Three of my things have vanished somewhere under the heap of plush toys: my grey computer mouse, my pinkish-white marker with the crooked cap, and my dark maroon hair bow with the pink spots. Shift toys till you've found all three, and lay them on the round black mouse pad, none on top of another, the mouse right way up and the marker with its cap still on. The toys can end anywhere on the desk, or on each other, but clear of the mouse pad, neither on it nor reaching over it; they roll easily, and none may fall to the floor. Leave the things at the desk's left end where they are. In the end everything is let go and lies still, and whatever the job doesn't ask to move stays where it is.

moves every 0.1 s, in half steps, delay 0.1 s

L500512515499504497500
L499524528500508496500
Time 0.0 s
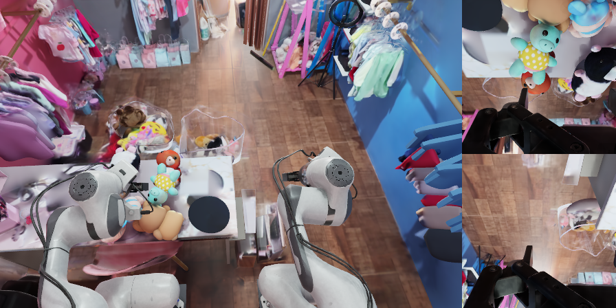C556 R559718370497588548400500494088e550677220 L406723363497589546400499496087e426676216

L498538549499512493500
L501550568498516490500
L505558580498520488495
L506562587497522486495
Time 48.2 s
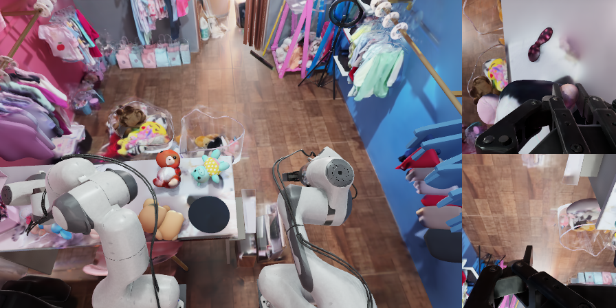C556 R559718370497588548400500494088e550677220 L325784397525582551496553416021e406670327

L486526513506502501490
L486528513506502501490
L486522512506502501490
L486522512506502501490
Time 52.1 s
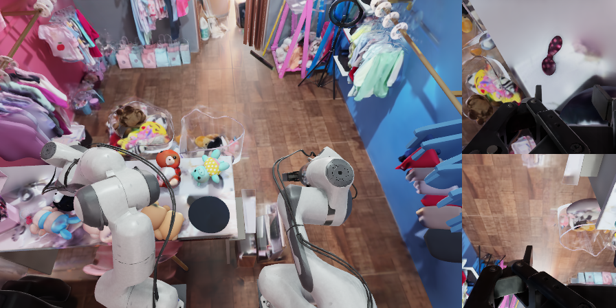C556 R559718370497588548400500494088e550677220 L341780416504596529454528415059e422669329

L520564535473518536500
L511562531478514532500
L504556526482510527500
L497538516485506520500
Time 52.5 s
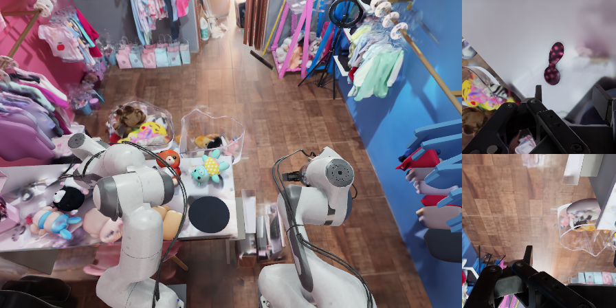C556 R559718370497588548400500494088e550677220 L347789421492598519442511419059e429675335

L493530512489502515500
L492526509493500510500
L492524509494500508500
L494524508495500507500
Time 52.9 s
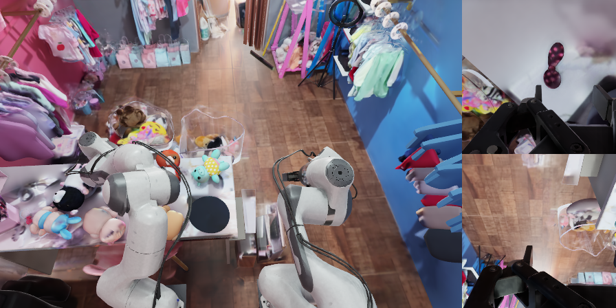C556 R559718370497588548400500494088e550677220 L347794423486598515439504421059e432680339

L494524508495500507500
L494524508496498505500
L493524510496498505500
L493520510
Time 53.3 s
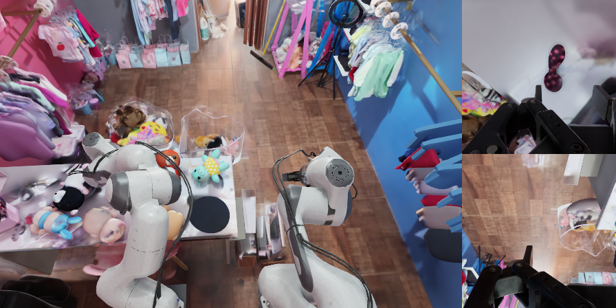C556 R559718370497588548400500494088e550677220 L348797423485598514439502421059e433681340

L492514508
L493510506
L493506506
L496504505
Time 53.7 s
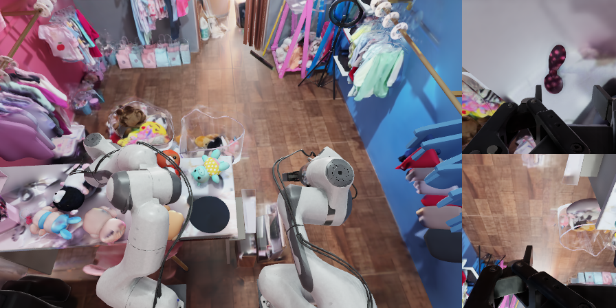C556 R559718370497588548400500494088e550677220 L347799424485598513438501421059e433683341

L496504505
L497504503
L496504500
L497502501
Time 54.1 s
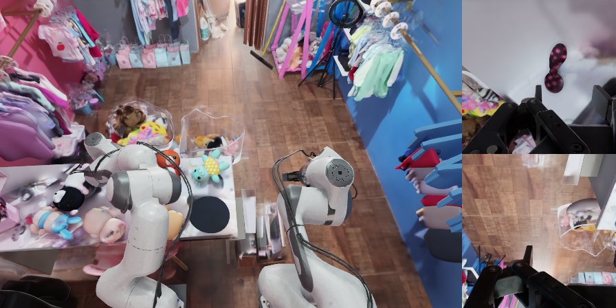C556 R559718370497588548400500494088e550677220 L347799424484598513439501421059e432683342

hold
hold
hold
hold
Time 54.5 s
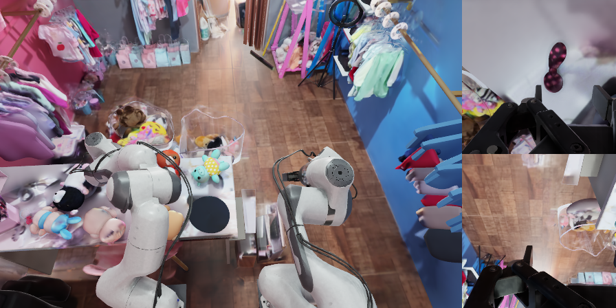C556 R559718370497588548400500494088e550677220 L347799425483598512440500420059e432684342

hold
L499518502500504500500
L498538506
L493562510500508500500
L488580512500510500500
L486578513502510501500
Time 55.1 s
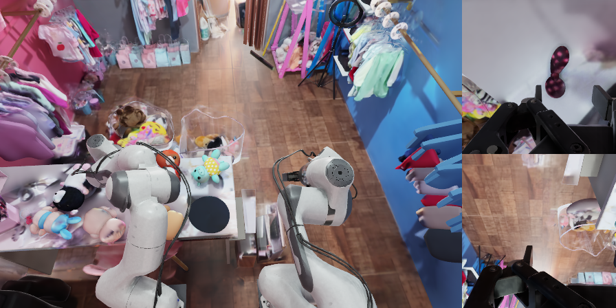C556 R559718370497588548400500494088e550677220 L347804425484598512439500421059e431686344

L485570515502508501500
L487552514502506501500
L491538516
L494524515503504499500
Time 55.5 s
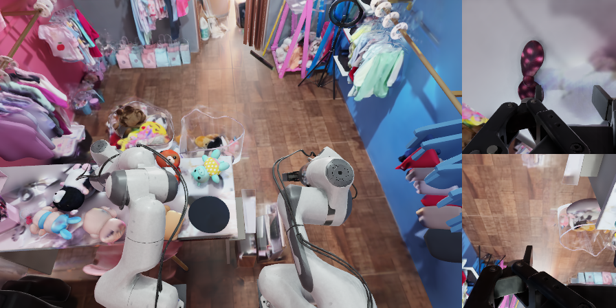C556 R559718370497588548400500494088e550677220 L345815426483598512437498422059e427691347

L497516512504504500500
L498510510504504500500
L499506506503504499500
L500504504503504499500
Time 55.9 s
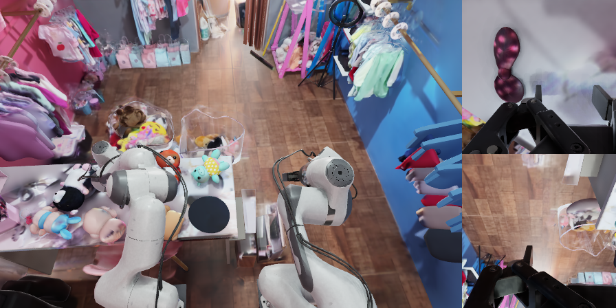C556 R559718370497588548400500494088e550677220 L344817427483598512437498422059e427694349

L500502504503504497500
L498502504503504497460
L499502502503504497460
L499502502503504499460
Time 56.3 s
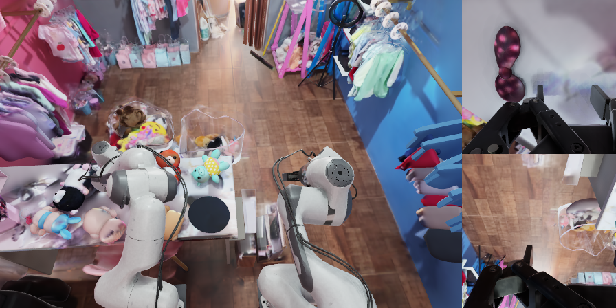C556 R559718370497588548400500494088e550677220 L344817427483598513437499422050e427694349

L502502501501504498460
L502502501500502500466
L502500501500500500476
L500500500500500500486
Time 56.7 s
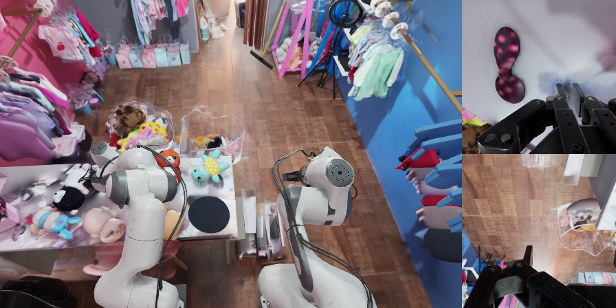C556 R559718370497588548400500494088e550677220 L344818427484598513436500423009e426694349

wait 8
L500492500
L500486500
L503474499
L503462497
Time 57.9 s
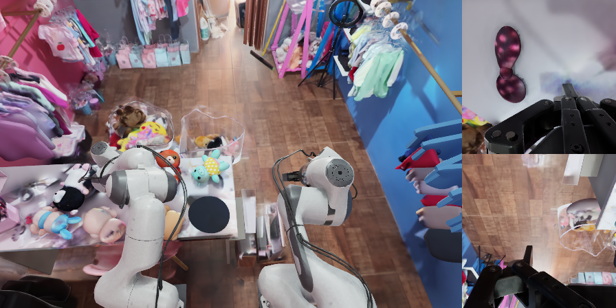C556 R559718370497588548400500494088e550677220 L344817428484598514436500423001e427694349

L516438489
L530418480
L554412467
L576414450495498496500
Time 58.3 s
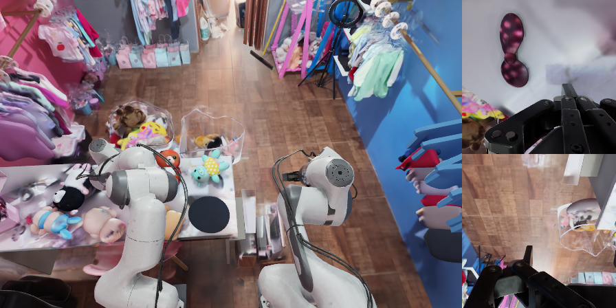C556 R559718370497588548400500494088e550677220 L344811429482597516435500424001e428691347

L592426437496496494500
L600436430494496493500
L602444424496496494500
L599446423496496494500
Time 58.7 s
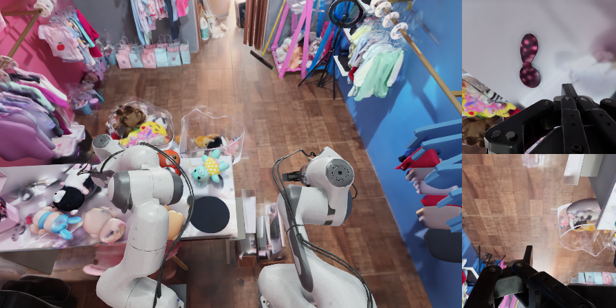C556 R559718370497588548400500494088e550677220 L353801426482597515434500425001e434682340

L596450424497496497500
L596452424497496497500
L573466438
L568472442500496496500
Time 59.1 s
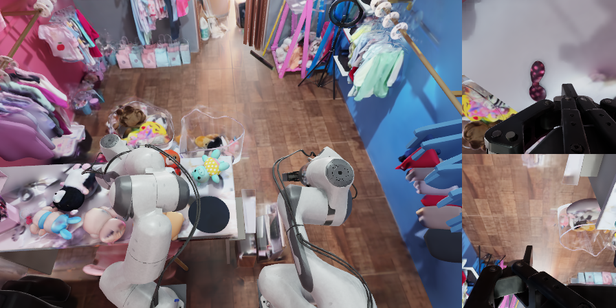C556 R559718370497588548400500494088e550677220 L366794419482597514434499425001e441673331

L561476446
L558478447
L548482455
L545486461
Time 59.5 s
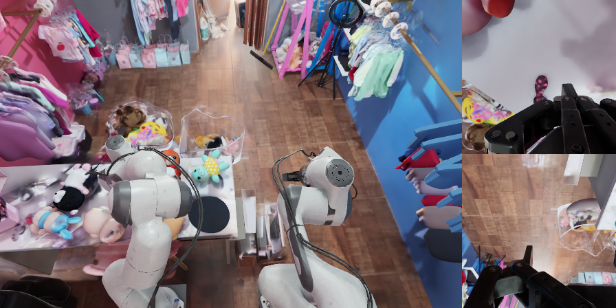C556 R559718370497588548400500494088e550677220 L373791415483597514434499425001e443668325

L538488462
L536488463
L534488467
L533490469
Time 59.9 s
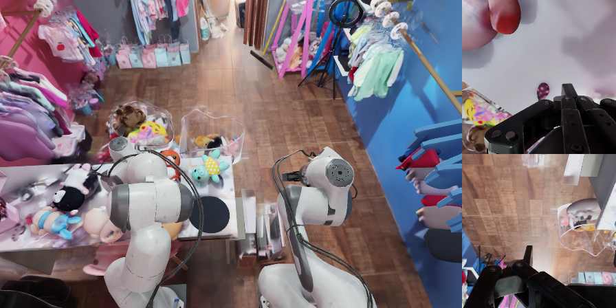C556 R559718370497588548400500494088e550677220 L377790412483598514434499425001e444666321

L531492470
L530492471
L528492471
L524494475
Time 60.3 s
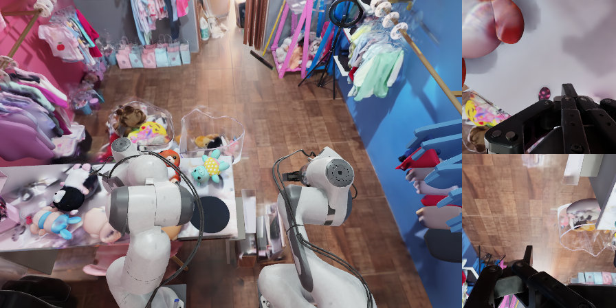C556 R559718370497588548400500494088e550677220 L381789410483598514434499425001e445664318

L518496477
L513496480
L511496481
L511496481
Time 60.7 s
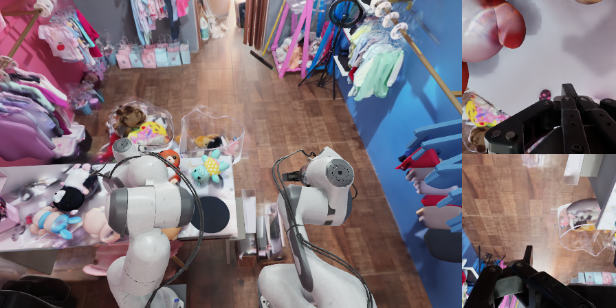C556 R559718370497588548400500494088e550677220 L381788409483598514434499425001e445663317

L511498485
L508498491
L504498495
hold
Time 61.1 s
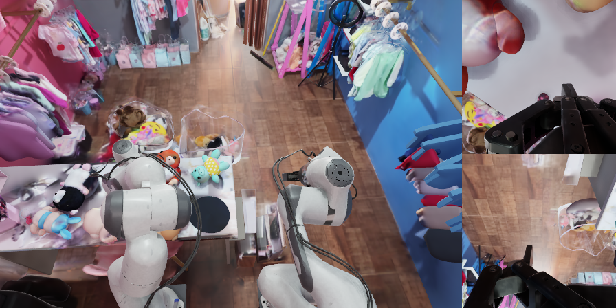C556 R559718370497588548400500494088e550677220 L383788408484598514435500424001e444662315

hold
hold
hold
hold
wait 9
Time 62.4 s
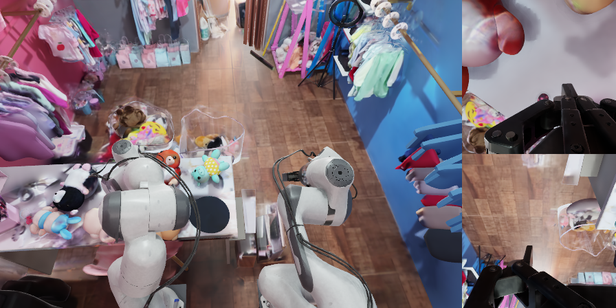C556 R559718370497588548400500494088e550677220 L383788407484598514435500424001e443661314

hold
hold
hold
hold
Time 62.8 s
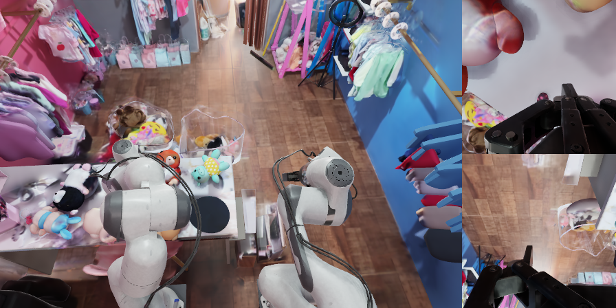C556 R559718370497588548400500494088e550677220 L383788408483598514435500424001e444662315

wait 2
L490504513497502497514
L479506528496502494507
L462510547492504492514
L448514560490508489506
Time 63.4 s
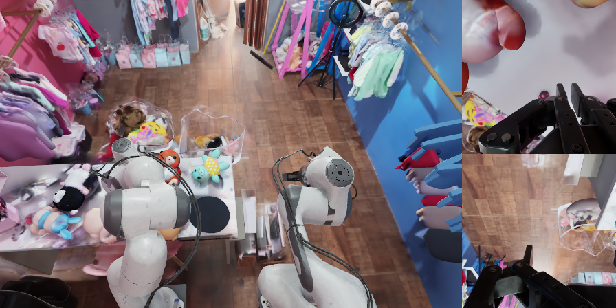C556 R559718370497588548400500494088e550677220 L381788410484598513435500424011e443663317

L441516570488510486519
L439518576487512486511
L439520580487512486519
L441522581488512486510
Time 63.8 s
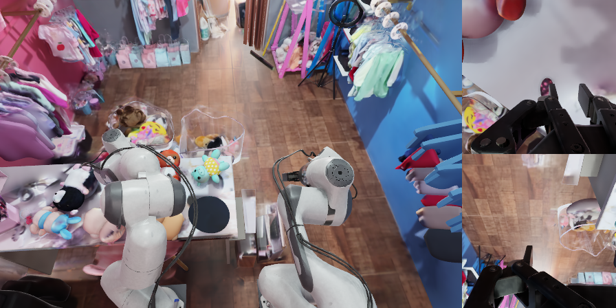C556 R559718370497588548400500494088e550677220 L372789419490599508433499426030e438669328

L460520563491510490508
L464524558491510490510
L471524553491510490511
L473522552494510489509
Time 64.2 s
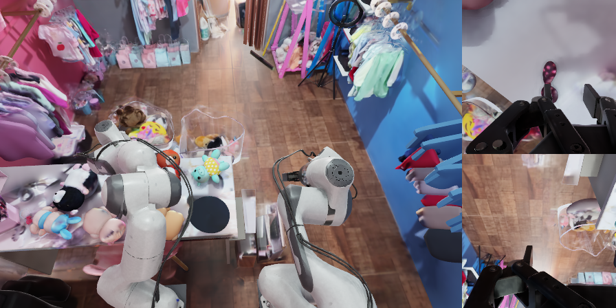C556 R559718370497588548400500494088e550677220 L365792427493600503431498427050e433677337

L478518541496508489500
L482522531498508490506
L489524526498508490506
L492524523498508490505
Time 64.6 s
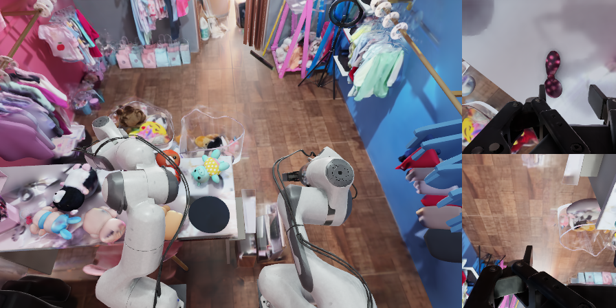C556 R559718370497588548400500494088e550677220 L362794432495600501430497428056e430683342

L494522519499506491500
L495520517499506491500
L495518515499506491500
L495516515499506491500
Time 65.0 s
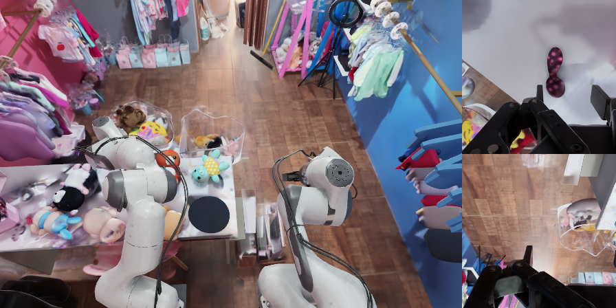C556 R559718370497588548400500494088e550677220 L361798434496600500430497429056e428686344

L496514514499506491500
L497510512501506492500
L501506509501506492500
L503502508501506492500
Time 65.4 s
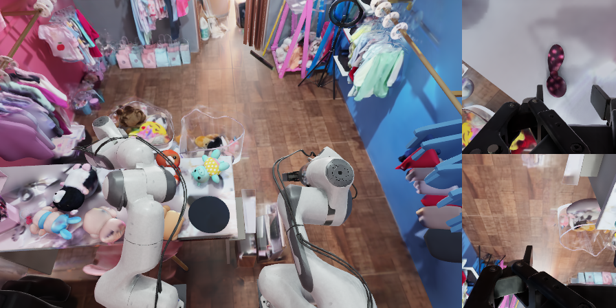C556 R559718370497588548400500494088e550677220 L360799435496600499430497429056e427688345

L504500506501506492500
L505500504501506492500
L503500503501506492500
L501500503501504492500
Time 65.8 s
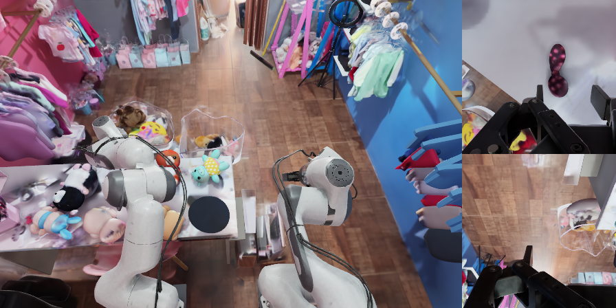C556 R559718370497588548400500494088e550677220 L360799435497600499429497430056e426688346

hold
hold
hold
L504500500
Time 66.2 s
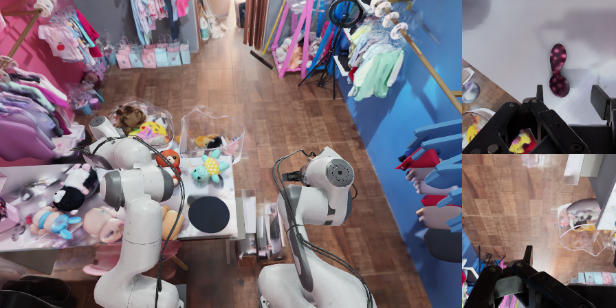C556 R559718370497588548400500494088e550677220 L360799435500600500428500431056e425689346

L504500500
hold
hold
hold
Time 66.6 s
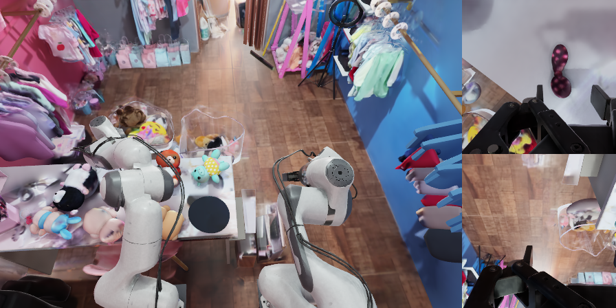C556 R559718370497588548400500494088e550677220 L360800436500600500428500431056e425689346

L499518497499494502500
L496536498499490502500
L494564498499484502500
L491586501501480503500
L488586503501482503500
L487578505502488505500
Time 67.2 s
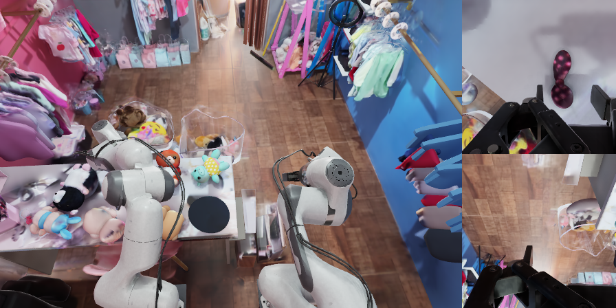C556 R559718370497588548400500494088e550677220 L361809434502600499432501427056e424692348

L485556509502492505500
L488540512502494505500
L490524513503494503500
L490516513505494504500
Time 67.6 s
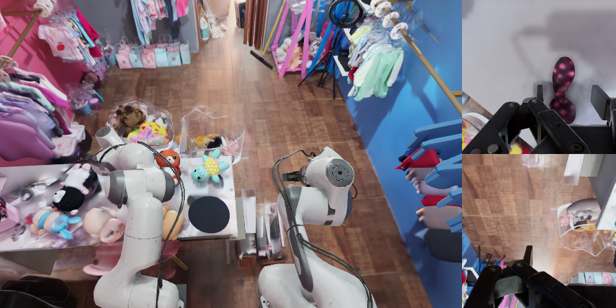C556 R559718370497588548400500494088e550677220 L361817434501600498433500426056e424697350

L489510510505494504500
L489508510503496503500
L492506509503496503500
L492506509503496503500
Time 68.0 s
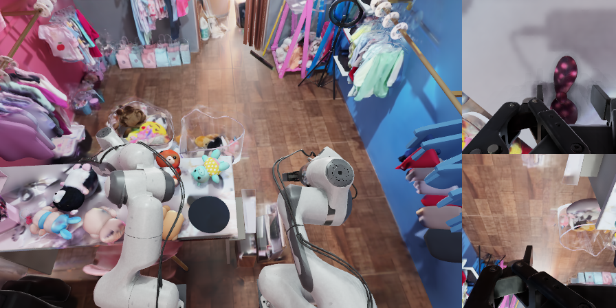C556 R559718370497588548400500494088e550677220 L360818434501600499433500426056e423697350

L492506508503496503460
L491506507503496503460
L491506505503496503460
L494504504501496503460
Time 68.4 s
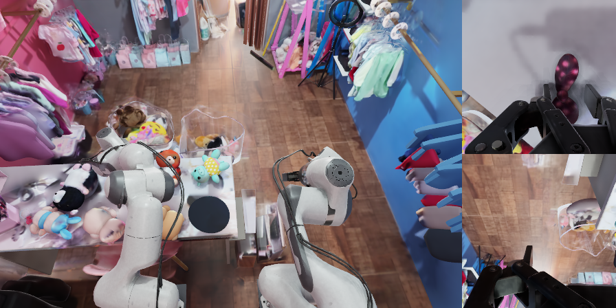C556 R559718370497588548400500494088e550677220 L360818435501600500434500425032e423698351

L497502503499498502468
L499500502499500502474
L500500500499500502474
L499500497499500502474
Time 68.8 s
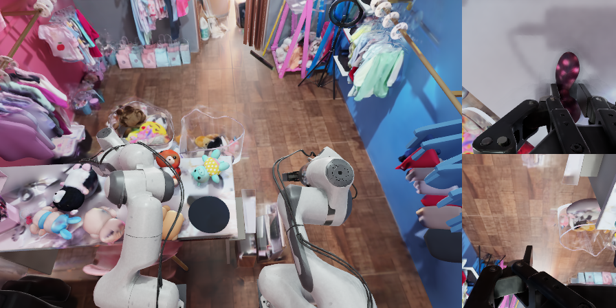C556 R559718370497588548400500494088e550677220 L359818436500600500435500424026e423698351

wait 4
L499494497
L499486497
L502474496
L503464497
